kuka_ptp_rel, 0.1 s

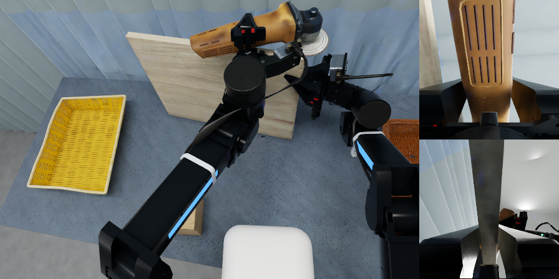R joints 2 157 120 91 -65 51, 578 -78 309, 24 91 34, -97 25 2, 17. L joints -29 122 109 16 -28 93, 600 10 436, 100 -1 3, -3 -5 100, 49. Camera 139 -18 881, 43 18 -88, 6 -98 -17

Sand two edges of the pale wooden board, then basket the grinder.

R: PTP_REL {A1 0.00, A2 0.00, A3 0.00, A4 0.11, A5 -0.07, A6 0.04}
R: GRIP(0.0)
L: PTP_REL {A1 -0.96, A2 1.62, A3 2.48, A4 -0.71, A5 -4.23, A6 0.45}
L: GRIP(6.1)
